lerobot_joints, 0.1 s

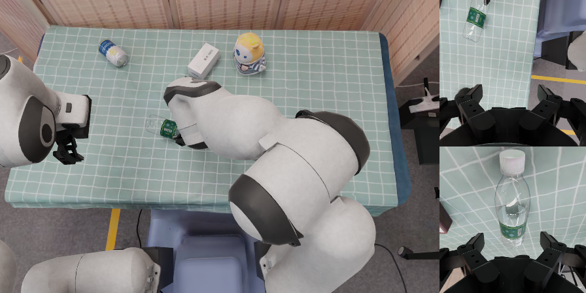R joints 30 15 6 -136 102 163 6, 448 69 104, 24 55 -80, -92 39 -1, 85. L joints 3 -41 4 -152 3 111 52, 328 298 330, 0 0 -100, -100 2 0, 85. Camera 39 -48 1071, 32 -1 -95, -6 -100 -1
{"right_j1.pos": 29.6, "right_j2.pos": 15.3, "right_j3.pos": 6.5, "right_j4.pos": -135.7, "right_j5.pos": 101.8, "right_j6.pos": 163.2, "right_j7.pos": 6.1, "right_grip.pos": 100, "left_j1.pos": 3.4, "left_j2.pos": -40.6, "left_j3.pos": 4.2, "left_j4.pos": -151.5, "left_j5.pos": 2.8, "left_j6.pos": 110.7, "left_j7.pos": 51.8, "left_grip.pos": 100}

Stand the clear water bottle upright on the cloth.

{"right_j1.pos": 30.0, "right_j2.pos": 17.1, "right_j3.pos": 6.6, "right_j4.pos": -133.9, "right_j5.pos": 105.2, "right_j6.pos": 163.2, "right_j7.pos": 3.6, "right_grip.pos": 100, "left_j1.pos": 3.4, "left_j2.pos": -40.6, "left_j3.pos": 4.2, "left_j4.pos": -151.5, "left_j5.pos": 2.8, "left_j6.pos": 110.7, "left_j7.pos": 51.8, "left_grip.pos": 100}
